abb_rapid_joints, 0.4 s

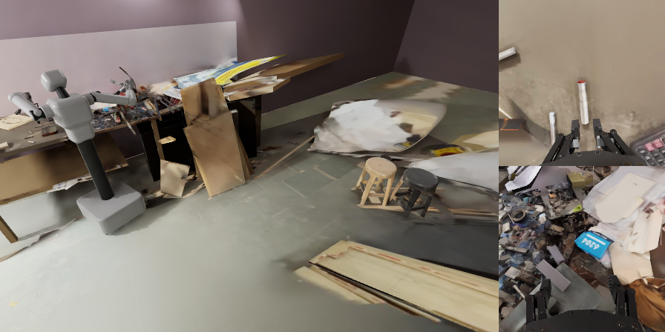R joints -46 61 65 -87 35 29 71, 359 -543 144, 72 40 -57, 48 -88 -1, 72. L joints -105 4 137 -38 133 -7 76, 570 128 43, 0 1 -100, 97 -26 0, 18. Camera -2399 723 1097, 49 -66 -57, -80 -60 0
T_ROB_R: MoveAbsJ [-45.8,61.0,64.9,-86.5,35.1,29.1,71.4], vmax, fine, tool0;
T_ROB_R: g_MoveTo 72.4;
T_ROB_L: MoveAbsJ [-104.8,4.3,136.8,-38.4,132.8,-7.5,76.1], vmax, fine, tool0;
T_ROB_L: g_MoveTo 18.2;

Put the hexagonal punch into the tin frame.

T_ROB_L: MoveAbsJ [-103.3,4.4,137.1,-38.8,132.9,-8.1,74.3], vmax, fine, tool0;
T_ROB_L: g_MoveTo 19.1;
